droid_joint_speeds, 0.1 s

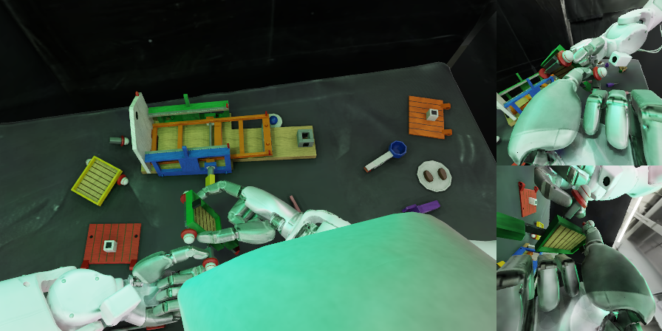R joints 47 -40 6 110 -56 -31 -10, 350 102 170, -6 98 -19, -91 2 41, 69, tips -55 -57 201, -57 -145 201, -25 -78 97, -5 -81 92, 14 -86 82. L joints 102 -59 -63 110 59 23 -21, 293 103 158, 27 -91 30, -47 -40 -79, 10, tips -42 85 192, -43 103 192, -27 76 99, -5 78 94, 13 84 84. Camera 159 60 799, 41 -7 -91, -17 -98 0

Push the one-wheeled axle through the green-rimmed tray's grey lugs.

[0.00, -0.01, -0.01, 0.03, -0.01, -0.02, -0.02, 0.42, 0.000, 0.000, 0.000, 0.000, 0.000, 0.000, 0.000, 0.000, 0.000, 0.000, 0.000, 0.000, 0.000, 0.000, 0.000, -0.01, 0.02, 0.01, -0.02, 0.01, 0.01, -0.01, 1.00, 0.000, 0.000, 0.000, 0.000, 0.000, 0.000, 0.000, 0.000, 0.000, 0.000, 0.000, 0.000, 0.000, 0.000, 0.000]
